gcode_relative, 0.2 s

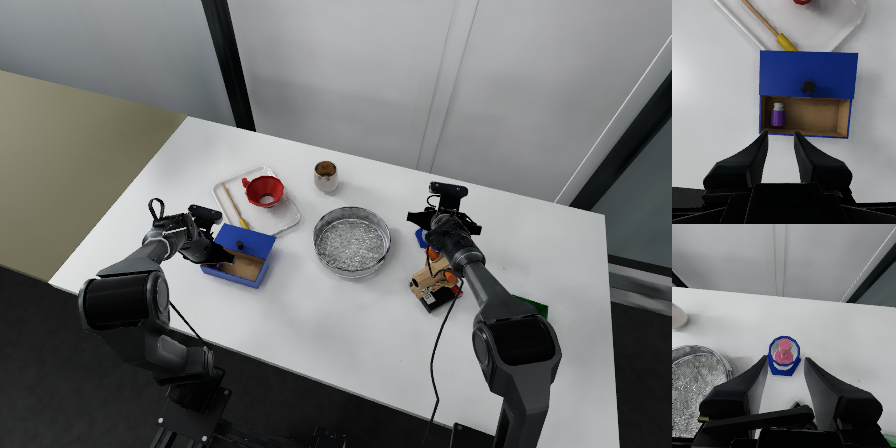R 511 -105 149, 72 3 -70, 5 -100 2, 44. L 257 405 89, 26 8 -96, 5 -100 -7, 33. Camera -109 -50 928, 55 19 -82, 33 -95 -1

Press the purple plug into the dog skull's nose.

T1 G91 G1 X0.0 Y0.0 Z0.0 A0.0 B0.0 C0.0 S44.3
T2 G91 G1 X-1.0 Y5.4 Z-1.5 A0.5 B-0.1 C-0.6 S33.9
